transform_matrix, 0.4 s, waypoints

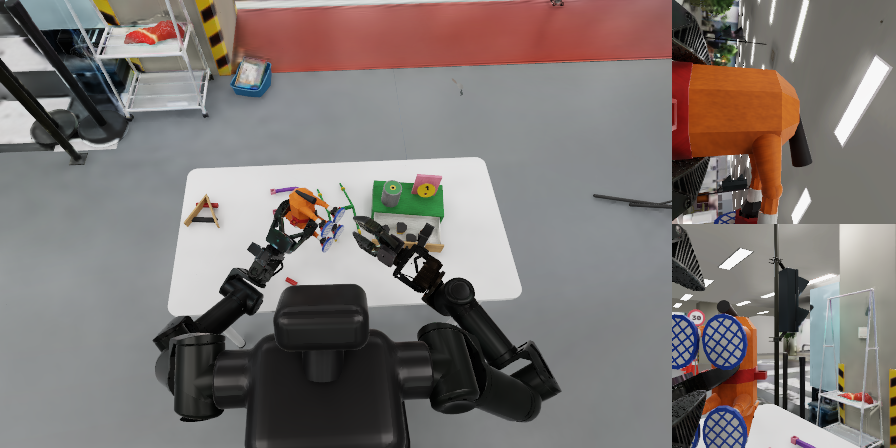R 427 -72 307, 64 77 -1, -1 -1 -100, 88. L 523 49 265, 71 -58 40, -63 -77 0, 72. Camera -96 -15 1280, 47 -2 -88, -3 -100 0
right matrix: 0.770 -0.006 0.638 0.427 -0.638 -0.009 0.770 -0.072 0.002 -1.000 -0.011 0.307; gripper: 0.088
left matrix: -0.310 -0.632 0.710 0.523 0.255 -0.775 -0.579 0.049 0.916 0.002 0.401 0.265; gripper: 0.072

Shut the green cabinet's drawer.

right matrix: 0.759 0.005 0.652 0.426 -0.649 -0.087 0.756 -0.082 0.061 -0.996 -0.063 0.296; gripper: 0.047
left matrix: -0.310 -0.633 0.710 0.523 0.255 -0.774 -0.579 0.049 0.916 0.002 0.401 0.265; gripper: 0.031
